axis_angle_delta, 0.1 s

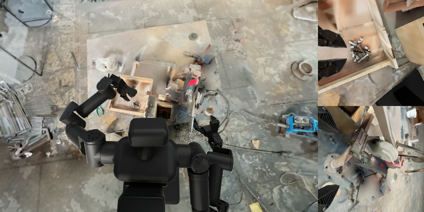R 270 -339 240, 80 19 -56, 25 -97 2, 108. L 406 194 132, -11 -18 -98, -89 46 2, 27. Camera 1 -44 1254, 30 1 -95, 6 -100 1

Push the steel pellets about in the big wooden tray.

left position: -1.6 -2.5 -2.4; rotation: 0.57 0.06 -0.82 5.6; gripper: 2.6
